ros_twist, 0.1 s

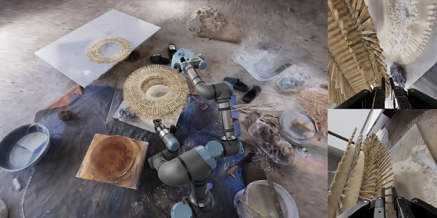R 636 -710 190, 56 74 -38, 14 -53 -83, 16. L 478 -186 196, 81 -42 -41, -16 51 -84, 11. Camera 73 271 1284, 31 -46 -83, -83 -55 -1

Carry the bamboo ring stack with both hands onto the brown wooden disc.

right_twist: {linear: {x: -0.005, y: 0.023, z: 0.038}, angular: {x: -0.02, y: -0.01, z: 0.03}}
right_gripper: {position: 0.000}
left_twist: {linear: {x: -0.009, y: 0.023, z: 0.038}, angular: {x: 0.00, y: 0.00, z: 0.00}}
left_gripper: {position: 0.000}
